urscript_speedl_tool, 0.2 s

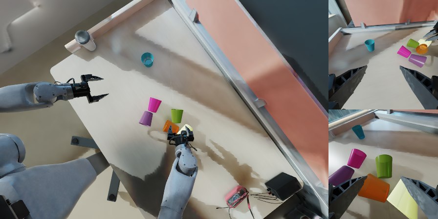R 82 897 -27, -5 73 68, 98 15 -9, 82. L -315 813 182, 75 60 28, 35 0 -94, 83. Camera 997, 0 100 8, 100 0 0

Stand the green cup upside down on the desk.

speedl(in_tool([0.019, 0.010, 0.053, 0.08, -0.05, -0.04]), a=5) # right
rq_move(2) # right
speedl(in_tool([0.000, 0.000, 0.000, 0.00, 0.00, 0.00]), a=5) # left
rq_move(0) # left
